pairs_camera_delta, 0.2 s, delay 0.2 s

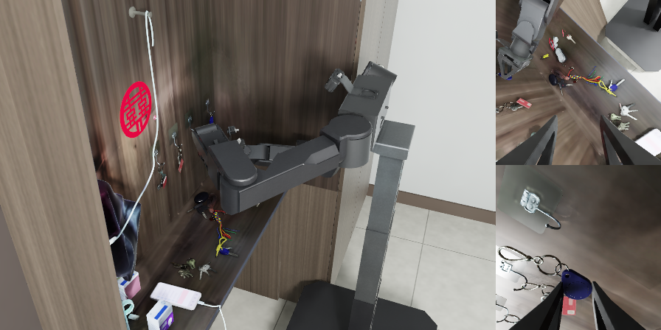R -169 -71 2042, -96 -19 22, 13 38 92, 29. L -88 9 1699, 20 39 90, 38 82 -43, 45. Camera 1355, 0 -83 -56

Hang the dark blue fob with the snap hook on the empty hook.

R: position x=+13 y=-7 z=+23 rotation rx=-2.6 ry=+4.7 rz=+2.4 grip=-29 | L: position x=+0 y=+0 z=+0 grip=+2
